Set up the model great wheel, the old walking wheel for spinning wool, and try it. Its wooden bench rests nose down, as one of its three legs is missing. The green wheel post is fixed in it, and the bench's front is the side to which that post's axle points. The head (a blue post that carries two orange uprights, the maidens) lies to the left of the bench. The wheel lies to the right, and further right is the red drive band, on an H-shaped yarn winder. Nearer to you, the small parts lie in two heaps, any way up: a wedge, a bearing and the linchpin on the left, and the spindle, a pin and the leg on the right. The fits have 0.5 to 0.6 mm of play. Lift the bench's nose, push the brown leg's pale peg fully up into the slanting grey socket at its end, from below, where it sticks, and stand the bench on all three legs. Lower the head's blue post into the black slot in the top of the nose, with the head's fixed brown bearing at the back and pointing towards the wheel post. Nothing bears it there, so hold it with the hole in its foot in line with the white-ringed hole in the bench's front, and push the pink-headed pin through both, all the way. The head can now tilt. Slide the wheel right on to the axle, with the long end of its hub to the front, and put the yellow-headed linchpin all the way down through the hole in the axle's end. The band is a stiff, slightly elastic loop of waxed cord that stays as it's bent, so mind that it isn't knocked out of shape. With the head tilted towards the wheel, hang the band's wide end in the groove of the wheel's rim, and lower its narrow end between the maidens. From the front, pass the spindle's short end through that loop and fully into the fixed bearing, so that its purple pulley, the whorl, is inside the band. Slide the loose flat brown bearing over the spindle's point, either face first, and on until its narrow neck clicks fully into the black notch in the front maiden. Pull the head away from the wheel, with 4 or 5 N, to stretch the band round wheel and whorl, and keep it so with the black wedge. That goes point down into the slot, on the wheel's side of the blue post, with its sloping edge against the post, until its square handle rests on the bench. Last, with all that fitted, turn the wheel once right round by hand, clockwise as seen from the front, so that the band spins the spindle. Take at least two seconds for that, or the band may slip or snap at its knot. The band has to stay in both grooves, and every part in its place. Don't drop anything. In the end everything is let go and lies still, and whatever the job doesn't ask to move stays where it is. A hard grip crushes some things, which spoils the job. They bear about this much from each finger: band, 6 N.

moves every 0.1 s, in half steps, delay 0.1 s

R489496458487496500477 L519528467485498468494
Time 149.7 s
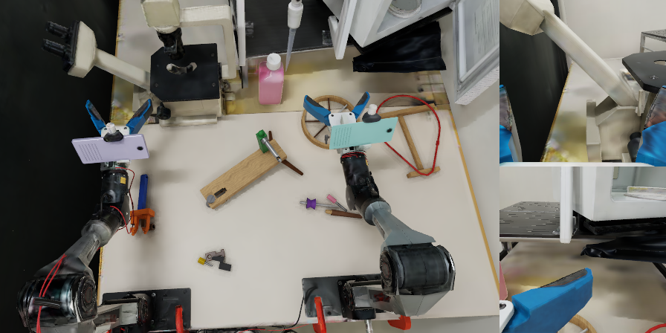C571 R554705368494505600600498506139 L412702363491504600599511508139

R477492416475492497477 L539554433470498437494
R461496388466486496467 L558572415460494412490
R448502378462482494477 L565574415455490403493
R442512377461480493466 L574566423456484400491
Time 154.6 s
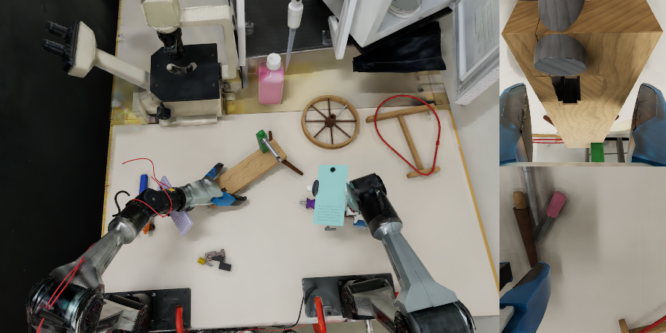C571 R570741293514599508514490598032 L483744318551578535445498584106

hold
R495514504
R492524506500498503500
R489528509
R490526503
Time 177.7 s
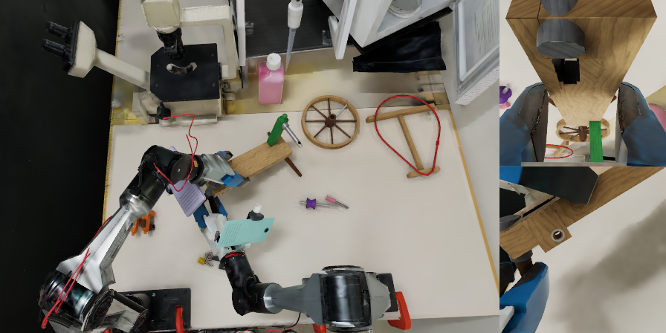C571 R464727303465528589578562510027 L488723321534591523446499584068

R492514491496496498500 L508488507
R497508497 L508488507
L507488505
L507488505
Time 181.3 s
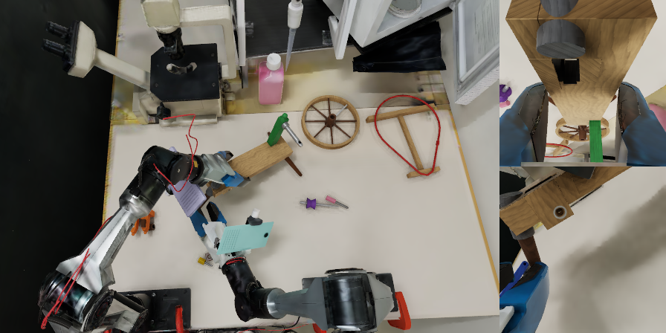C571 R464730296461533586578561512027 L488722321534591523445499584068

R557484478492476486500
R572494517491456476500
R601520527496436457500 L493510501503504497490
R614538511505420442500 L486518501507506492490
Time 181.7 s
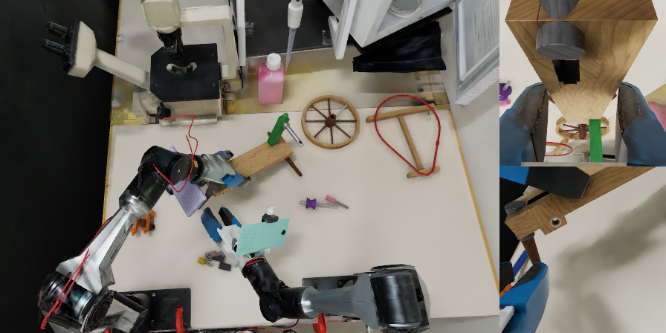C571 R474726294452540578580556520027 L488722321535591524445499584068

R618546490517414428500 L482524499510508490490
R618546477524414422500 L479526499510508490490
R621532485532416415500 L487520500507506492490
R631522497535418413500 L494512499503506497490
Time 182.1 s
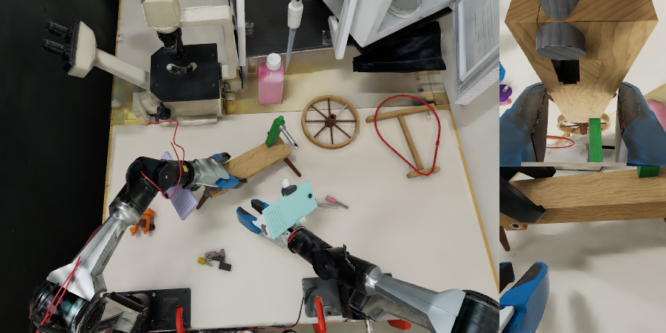C571 R495732296441556558578523558027 L486725321541587527447499585068

R647514508532428413500 L499506498
R653500516532432415500 L499506498
R654494510520440423500 L499506498
R656492503512446426500 L500504497
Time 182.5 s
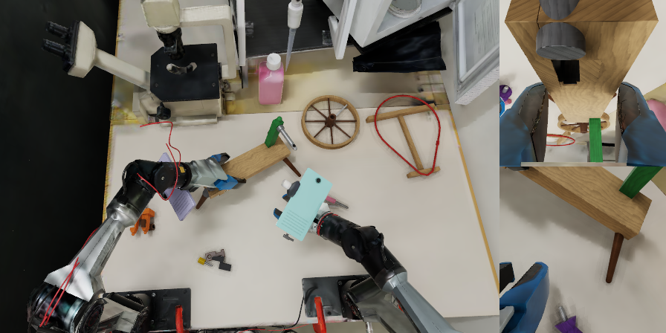C571 R519734299451574547550480584027 L485725321543586527448499585068

R658492489505452432500 L500504497
R660494479497458436500 L500506497
R605494480496470457500 L500504497
R550494486498482478500 L500504497
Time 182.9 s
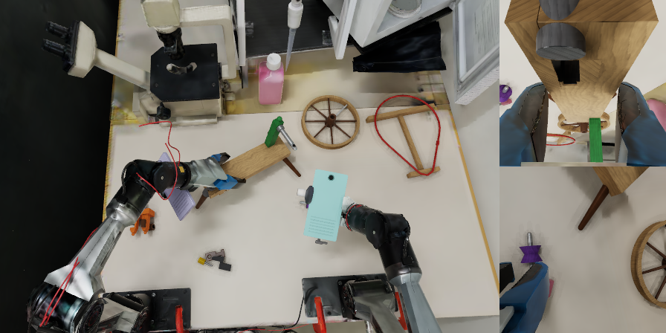C571 R545734299471587539518465592027 L485725321543586527448499585068

R512494493498492494500 L500504497
R500492497 L500504497
R497492497 L500504497
R497492497 L499504498
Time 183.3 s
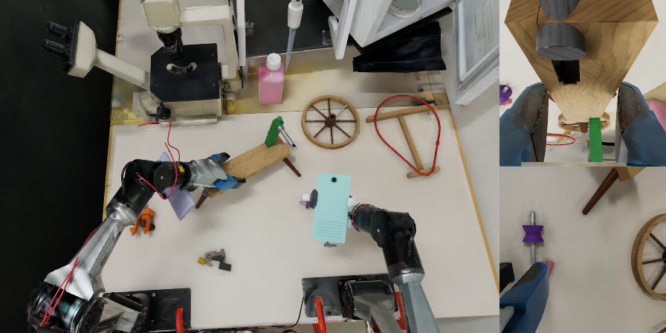C571 R549734298474589537512465593027 L485725321543586527448499585068

R499494498 L499504498
R497496500
hold
hold
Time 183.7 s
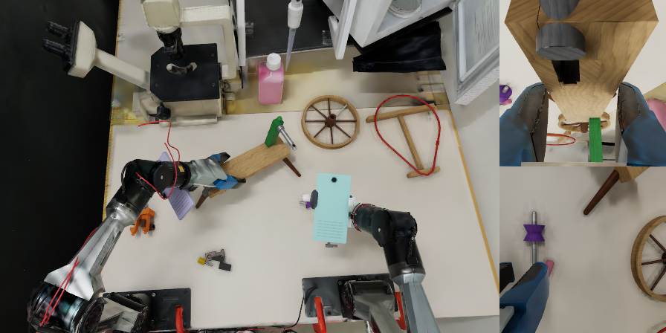C571 R549733298474589536511465593027 L485725321543586527448499585068

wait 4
R477512506
R458524511
R445534518
R447542520500502500500
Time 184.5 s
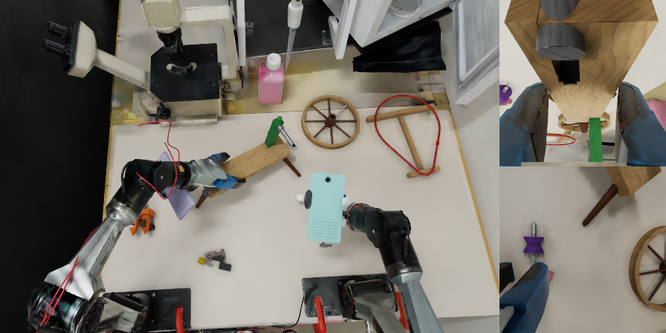C571 R545733298472589537510464593027 L485725321543586527448499586068

R450544517
R457542514
R464534513
R476532512
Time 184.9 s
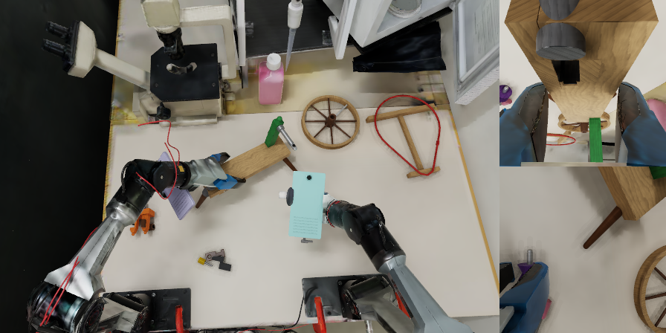C571 R536739301472589536510465593027 L485725321543586527448499586068

R483530511
R488528507502502499500
R491524505
R494524505
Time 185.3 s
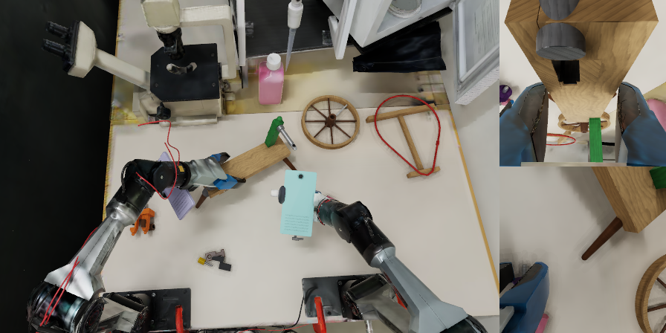C571 R531742303472589537512465593027 L485725321543586527448499586068

R498526507
R499526506
R501524504
R501520502
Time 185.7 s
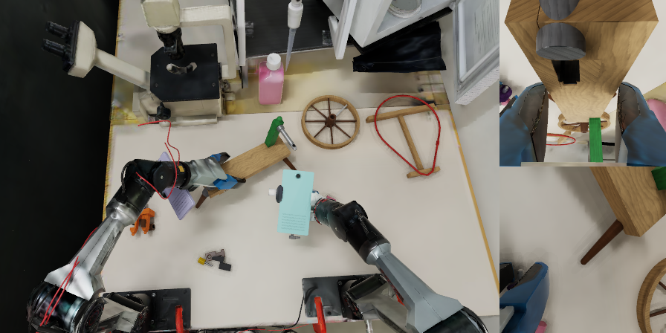C571 R530745304472589537512465593027 L485725321543586527448499586068

R503514500
R503512497
R505512496
R503512497
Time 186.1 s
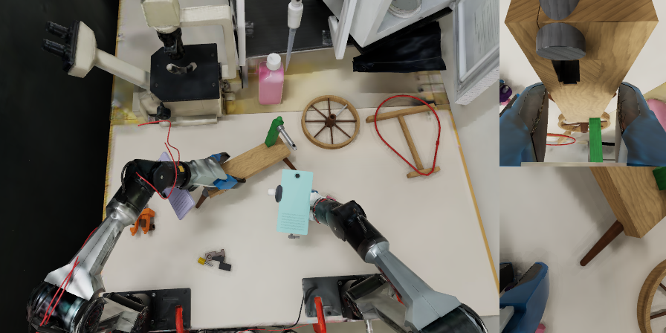C571 R530745304472588537512465593027 L485725321543586527448499586068

R503512497
R503508497
R503504497
R502502499
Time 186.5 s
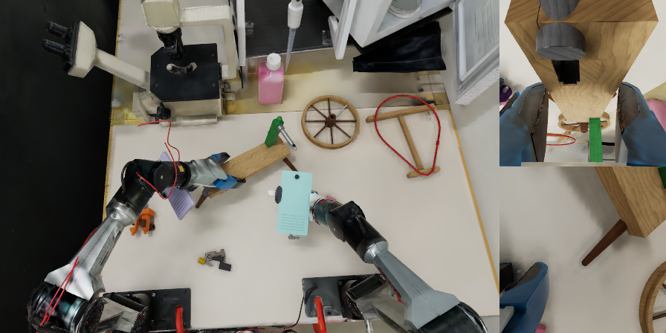C571 R530747304473589537512465593027 L485725321543586527448499586068

hold
R500500500500498500473
R500500500500500500473
R500500500500500500487
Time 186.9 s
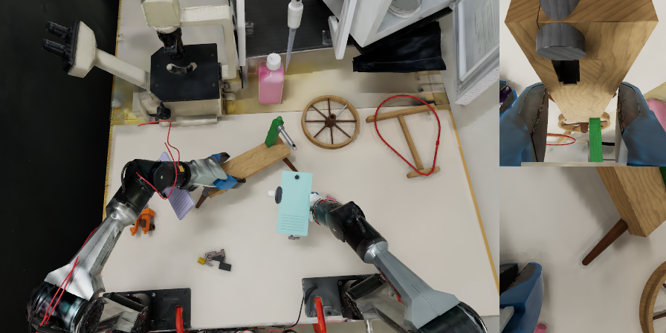C571 R530747304473589537511465593010 L485725321543586527448499586068

R500500500498500501493
R500500500500500500493
R500500500500498500493
hold
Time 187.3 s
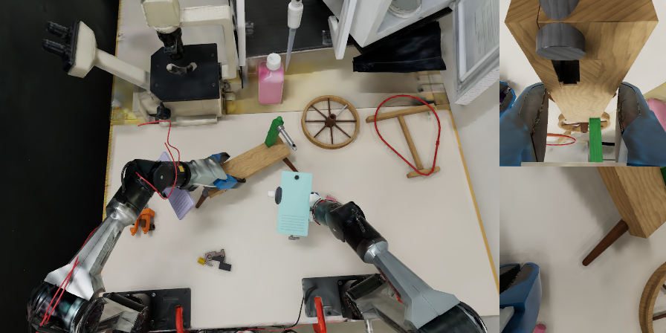C571 R530747304473589537511464593007 L485725321543586527448499586068

hold
hold
hold
hold
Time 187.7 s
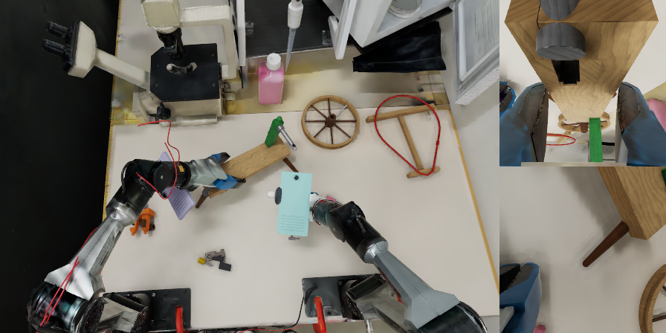C571 R530747304473589537510464593007 L485725321543586527448499586068

R494480499 L497504497502500496490
R487462500498502501493 L495510497503500495490
R459464497497504503493 L495510497503500495490
R432470495497504505493 L496506495
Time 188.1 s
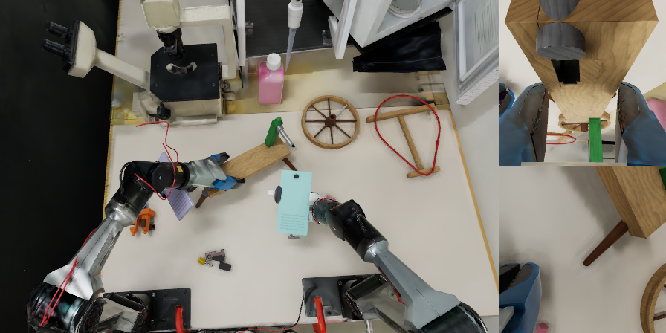C571 R529745303473589536512466593007 L485726321544585528449499586068

R422480496497504505493 L499502496
R420492490496504501493
R418496487496504498493 L499500496
R416496485496504495493 L499500496
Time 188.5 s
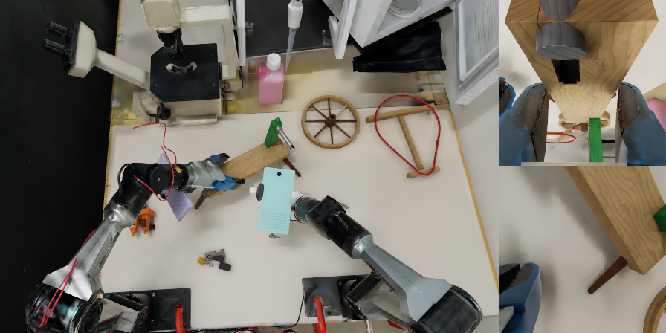C571 R516743302472590534514469594007 L485726321545585528449499586068

R416496485498506494493
R416494485501510494493
R418496484502512493493
R423494484505520496493
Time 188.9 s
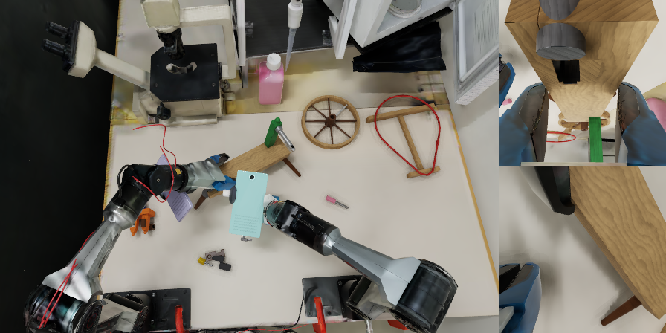C571 R502743299476591533516470594007 L485726321545584529449498586068

R432492488506524498493
R459492494506518501493
R483492501504510499493
R498492504
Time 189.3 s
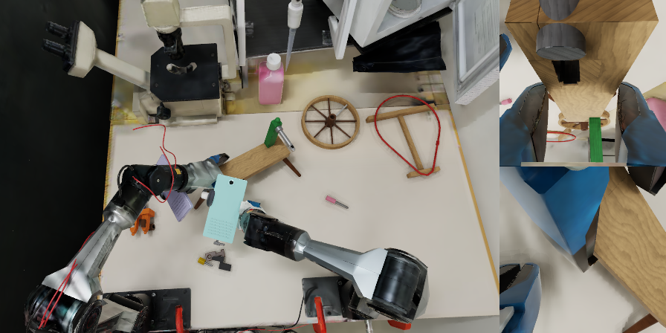C571 R492744296480591537525468591007 L485726321545584529448498586068

R501492504
R501490504
R499490506
R499492506
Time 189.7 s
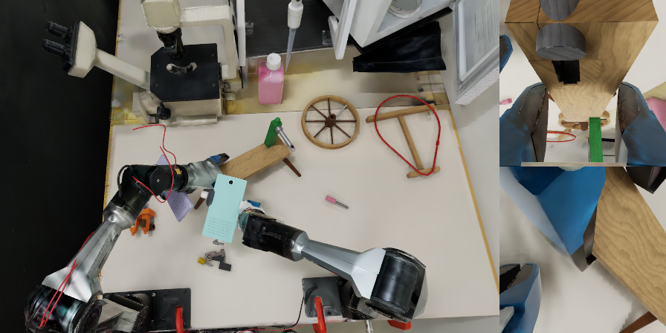C571 R492744297481591538526468591007 L485726321545584529448498586068

R498496501
hold
hold
hold
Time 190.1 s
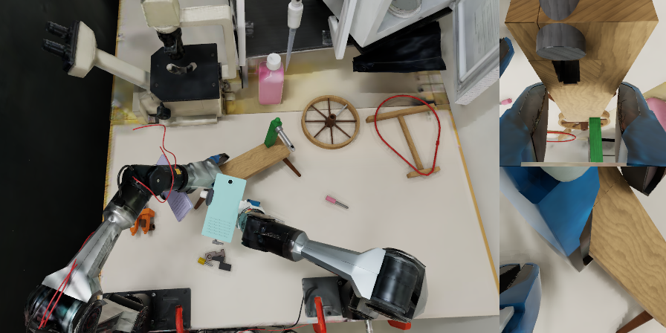C571 R492743297481590539526467591007 L485726321545584529448498586068

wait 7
R512502480501506502493
R521506465501512502493
R524508463501512502493
R527510466501512502493
